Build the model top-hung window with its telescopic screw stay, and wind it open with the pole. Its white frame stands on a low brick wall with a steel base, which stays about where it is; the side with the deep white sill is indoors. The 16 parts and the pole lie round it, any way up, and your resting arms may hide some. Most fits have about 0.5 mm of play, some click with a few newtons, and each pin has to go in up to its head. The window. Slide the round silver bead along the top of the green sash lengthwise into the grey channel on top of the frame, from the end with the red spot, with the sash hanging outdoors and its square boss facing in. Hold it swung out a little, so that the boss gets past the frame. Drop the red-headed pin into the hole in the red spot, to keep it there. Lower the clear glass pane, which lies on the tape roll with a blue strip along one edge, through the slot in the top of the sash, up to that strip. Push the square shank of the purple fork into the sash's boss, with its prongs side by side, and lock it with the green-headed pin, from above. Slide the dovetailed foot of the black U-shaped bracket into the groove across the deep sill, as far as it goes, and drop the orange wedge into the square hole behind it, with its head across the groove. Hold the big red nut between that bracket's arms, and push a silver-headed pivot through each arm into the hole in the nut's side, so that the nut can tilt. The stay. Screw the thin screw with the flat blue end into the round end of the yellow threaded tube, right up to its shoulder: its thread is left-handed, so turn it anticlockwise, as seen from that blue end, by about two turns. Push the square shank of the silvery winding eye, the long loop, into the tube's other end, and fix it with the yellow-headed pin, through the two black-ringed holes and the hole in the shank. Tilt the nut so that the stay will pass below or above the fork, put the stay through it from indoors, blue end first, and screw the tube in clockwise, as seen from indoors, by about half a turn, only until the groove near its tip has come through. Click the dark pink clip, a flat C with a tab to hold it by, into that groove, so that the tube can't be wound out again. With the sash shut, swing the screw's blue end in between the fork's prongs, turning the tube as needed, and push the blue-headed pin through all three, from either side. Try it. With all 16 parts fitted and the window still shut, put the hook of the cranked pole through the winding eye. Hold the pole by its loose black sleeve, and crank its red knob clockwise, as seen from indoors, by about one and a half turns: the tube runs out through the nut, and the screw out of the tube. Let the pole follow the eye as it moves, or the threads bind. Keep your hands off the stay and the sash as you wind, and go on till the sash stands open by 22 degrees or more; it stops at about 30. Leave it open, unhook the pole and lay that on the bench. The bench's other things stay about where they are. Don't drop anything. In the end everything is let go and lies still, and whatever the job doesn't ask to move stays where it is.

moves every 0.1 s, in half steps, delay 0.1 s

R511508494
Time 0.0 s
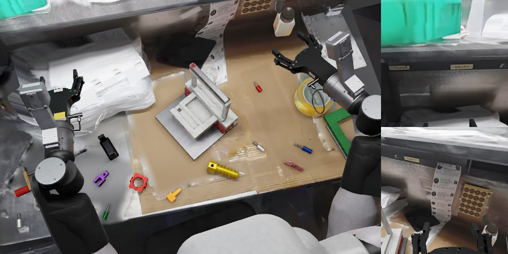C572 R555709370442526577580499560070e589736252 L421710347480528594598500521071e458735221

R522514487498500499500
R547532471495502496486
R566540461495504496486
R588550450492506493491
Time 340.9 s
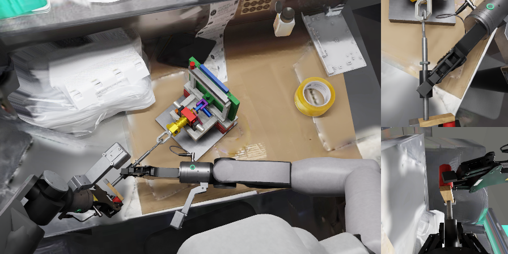C572 R454751297400500502500400499020e596722290 L452757279533594507568481429020e400668203

R504498501 L469524531
R504500501 L467516535
R506502502 L467504535
R506502502 L467498535
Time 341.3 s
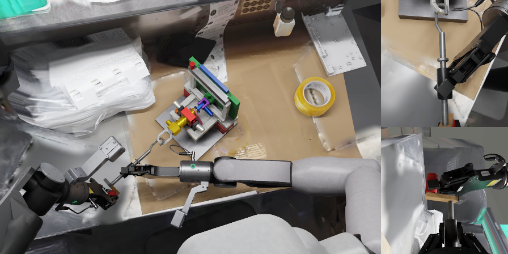C572 R455750298400499502501400499020e596721290 L447761284533594507568481430020e400669208

R505504504 L470486533
R507504505 L475478531
R507504505 L479470528
R506504507 L483466523
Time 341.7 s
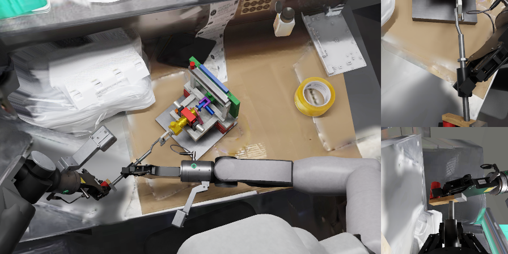C572 R455749298400499502501400499020e596721290 L442759289532594507569482430020e400668211

R506504507 L492462516
R505504508 L496460509
R505504508 L504460501
R505504508 L510460495
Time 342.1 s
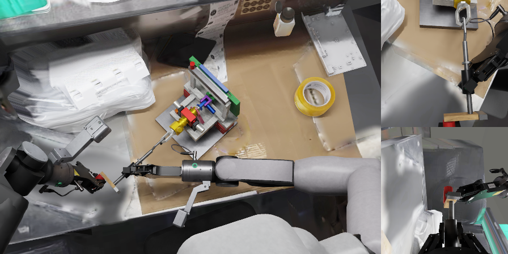C572 R456749298400499501501400499020e597721290 L440751292532595507569482430020e400666211

R505506508 L518464487
R505504508 L524470483
R505504510 L528478477
R505504510 L532484474
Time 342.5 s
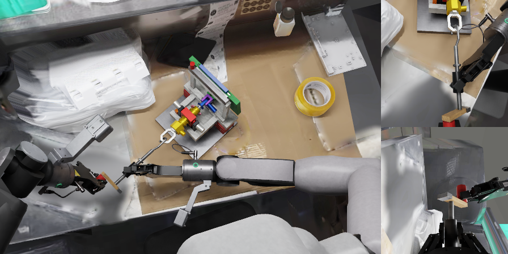C572 R456750298400499501500400499020e597721290 L443745290531595508569483430020e400665209

R505502510 L535494471
R505500510 L532502472
R505500510 L532514472
R505498510 L530522473
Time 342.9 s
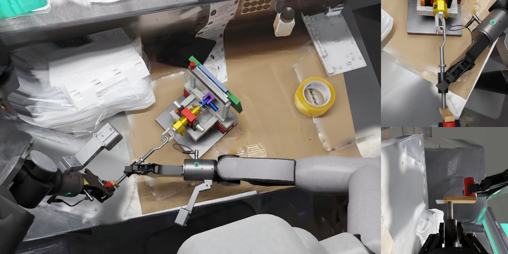C572 R457750299400500502500400499020e598720290 L449744286531595508569483430020e400665206

R503496510 L524530477
R503494510 L518536481
R503494508 L511542489
R502492505 L504544495e499500515
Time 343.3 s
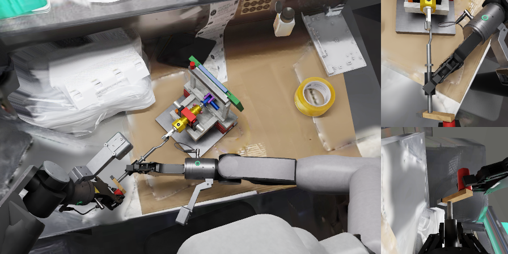C572 R458751300400501502499400499020e598720290 L454749282533594508569482429020e400667206

R502494505 L494542504e499498519
R503494503 L487538512
R503496503 L479534520
R504498501 L474532524
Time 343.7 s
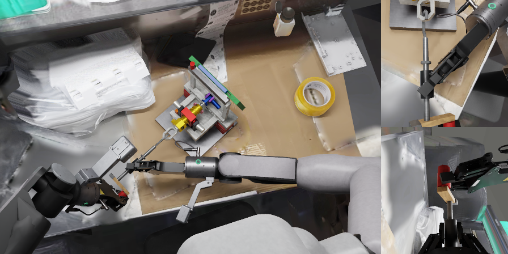C572 R458750301400500502500400499020e598720290 L455757282533594507568481429020e400667209

R504500501 L469524531
R506502502 L468518533
R506504502 L468506533
R506504502 L474498529
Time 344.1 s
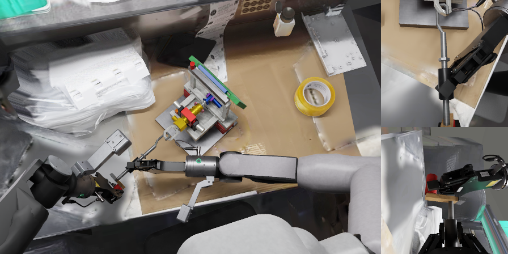C572 R458749301400499502501400499020e599720291 L450761288533594507568481429020e400668213

R506504502 L478496524
R506506502 L482494519
R503506503 L485490516
R503506503 L486490514
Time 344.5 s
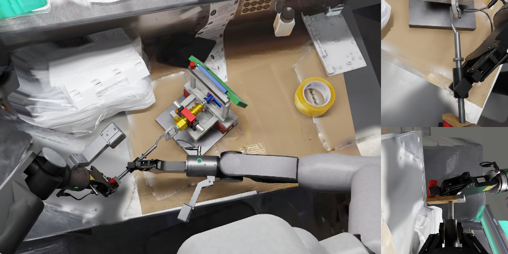C572 R459749301400499502501400499020e599719291 L447760291532594507569482430020e400668215

R503506503 L489492513
R503506503 L492494510
R505506504 L492492510
R503504503 L492490510
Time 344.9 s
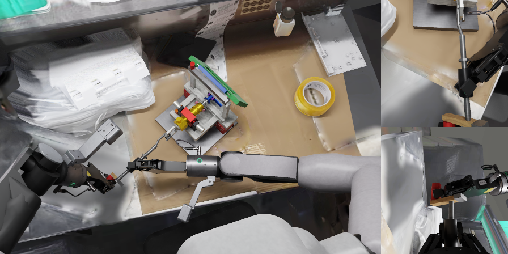C572 R459749301400499502501400499020e599719291 L446759293532594507569482430020e400667216

R503504503 L493490508
R501504503 L496494505
R501504503 L497498503
R501504503
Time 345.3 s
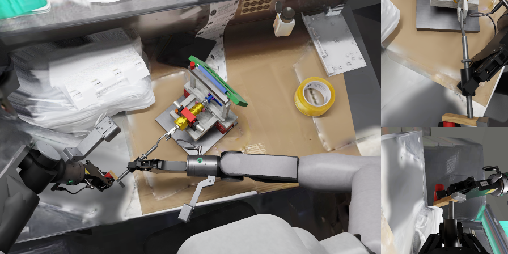C572 R459750301400499502501400499020e599719291 L445757294532594507569482430020e400667217

R501502503
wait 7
L503504499
R499500502 L505506498
R501500503 L512512492
L518518487
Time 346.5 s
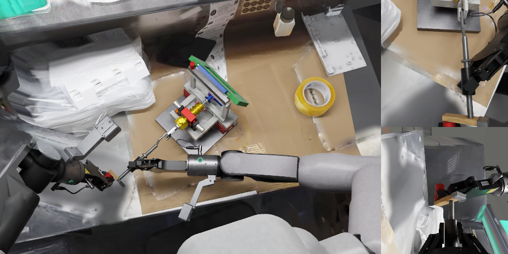C572 R459750302400500502500400499020e599719291 L445758294531595508569483430020e400667217

R501498503 L526518482
R501496503 L529516479
R508494512 L534508489
R516496521 L535502503
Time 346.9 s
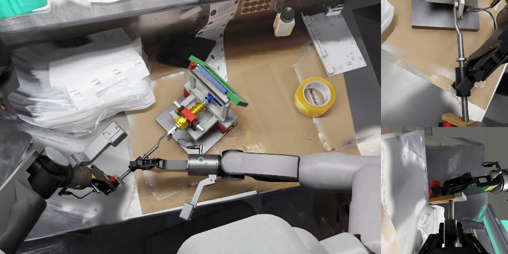C572 R460751302400501502499400499020e600719291 L447761292531595508570484430020e400668216

R503494527 L515498516
R487494527 L497498520
R475494516 L482496514
R471494504 L480496503
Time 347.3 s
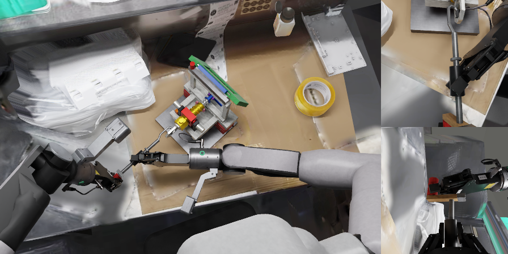C572 R460750306400500502500400499020e599718292 L449761295531595507569483430020e401668219

R469496490 L478498490
R470496482 L477498483
R473496477 L476498480
R473496477 L478498479
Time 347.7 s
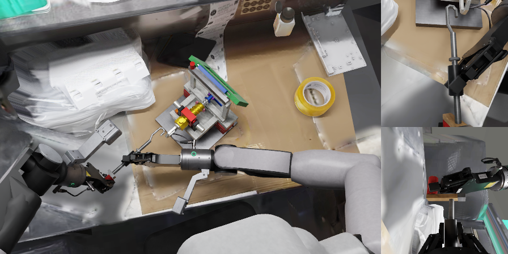C572 R454750305400500502500400499020e595720292 L444761293531595507569483430020e400667216

R473496477 L480498479
R474498477 L482498480
R486508475491498495490 L485506488502498501490
R499520474482498485490 L487512495504498501490
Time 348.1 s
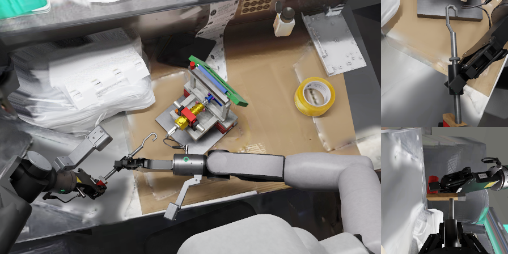C572 R450750301400501502499400500020e592721291 L439761289531595508570483430020e400667211

R508530469476498478490 L491512495505500504490
R508534467473500475490 L492508493507502505490
R508530467471500474490 L502500484507502505490
R506524468473500477490 L505496476507500505490
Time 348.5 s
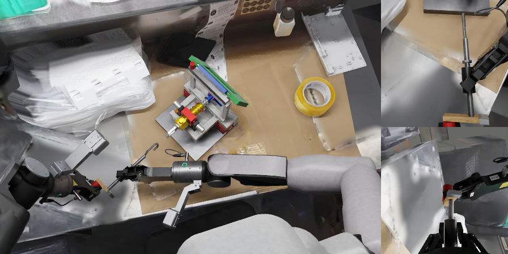C572 R451758296402519499481403518020e593722291 L436762289527595512570489430020e400667208

R506524468473500477490e501510485 L512494468506500507490
R507524466473500477490e498512484 L517494461506500507490
R503518469469502475490 L519498462508500507490
R501518475470500473490 L519502467508500507490
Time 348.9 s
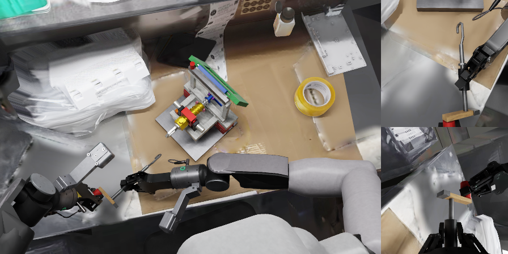C572 R454765290408538494463415537020e593723289 L438761283523596517570496429020e401667200

R500518483484498485490 L515512478
R499518491 L514520486
R501518492 L511520487
R499514491 L512516490
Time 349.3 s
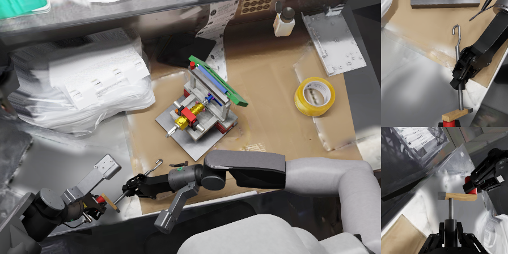C572 R455770287412546490455423545020e592723289 L440764279519596520571500429020e401667196

R498504495 L508508495
R496498494 L506504496
R495494496 L505502498
R495494496 L505502498
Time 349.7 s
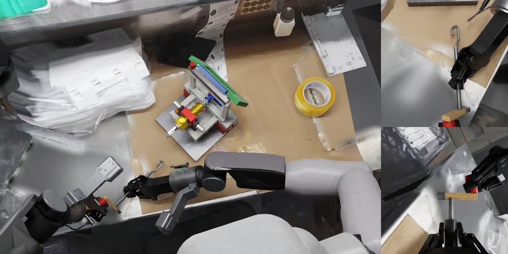C572 R455772287412546490454423545020e592723289 L440765279520596520571500429020e401667197

R495494496 L505502498
R495494496 L505502498
R497496497 L505502498
R498496499 L505500498
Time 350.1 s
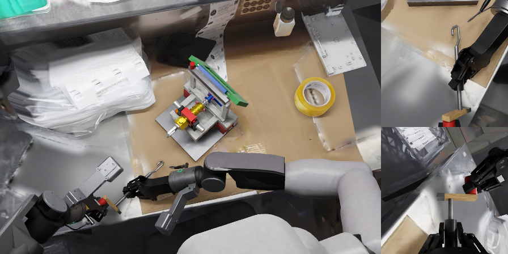C572 R455772287412546489455423545020e592724289 L440765279520596520571500429020e401667197

R498496499 L503500497
R498496499
R498496499
R498496499
R498496499
R498496499
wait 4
R499498502499502502514
R499498502499502502510
R499500502500500500508
R504506501
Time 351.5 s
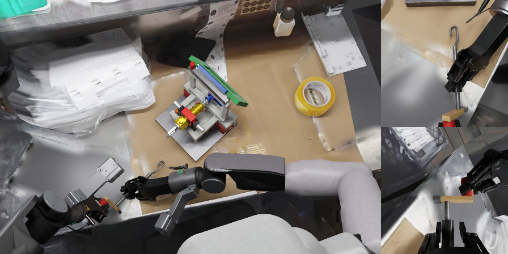C572 R454771286411544490456422545030e592724288 L441765278520596520570500429020e401667196

R504506501
R504506501
R506502500
R510500497
R516492491 L496502505
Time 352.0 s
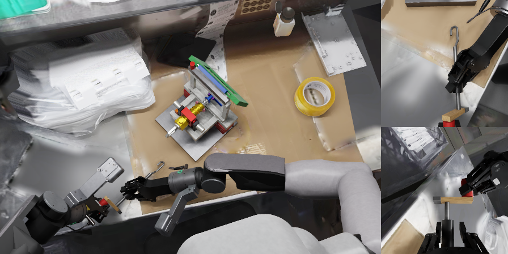C572 R454770286411544489456422545030e592724288 L441765278520596520570500429020e401667196

R521486484 L493504508
R528480477 L489510513
R532478472 L485516518
R535478471 L480522518
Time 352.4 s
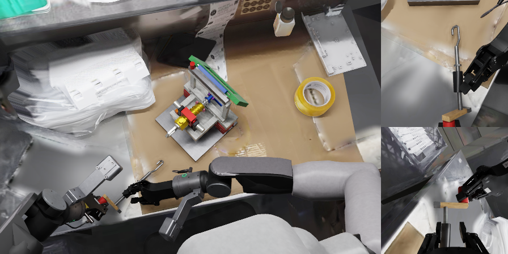C572 R457766283411544490457422545030e596723288 L440766279520596520571500429020e401667198

R534480472 L480526518
R532470474 L483530517
R530456477 L485532516
R525454480 L489530511
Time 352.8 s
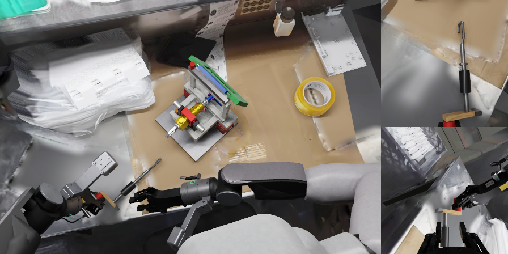C572 R463758277411544490456422545030e602721287 L436772283520596520570500429020e401668203

R524460483 L491526507
R518476487 L494518504
R514486492 L497512503
R510500497 L497506501500500500517
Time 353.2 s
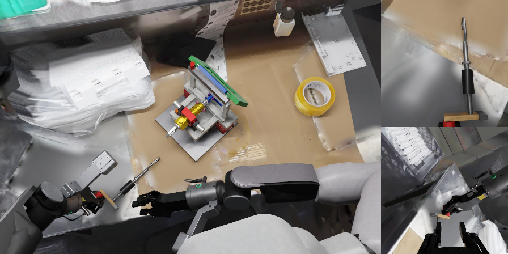C572 R466749274411544490457422545030e606719287 L435776285520596520570500429020e400670206

R506506500e504504491 L499502502500500500517
R506512502e504504491 L499500502500500500515
R504510500
R504510500
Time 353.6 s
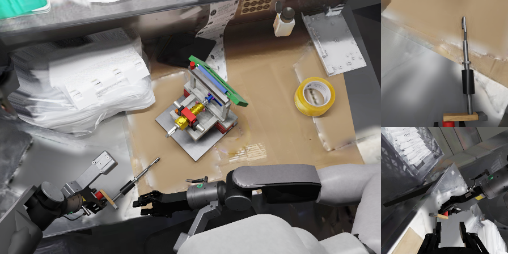C572 R466748274411544490456422545030e606719286 L435777285520596519570499429035e400670206

R504510500
R504510500
R504508500 L497494501
R502506501 L498490499
L496476500
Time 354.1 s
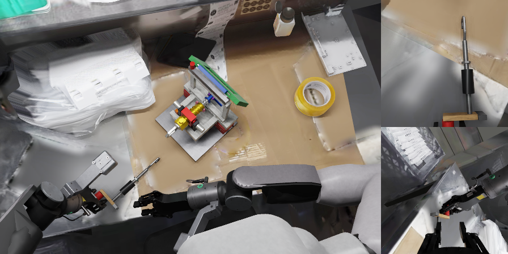C572 R467749274411545490456422545030e606719286 L435777284521596519570499429036e400670206

L496464500
L493458502
L493460502
L495464502
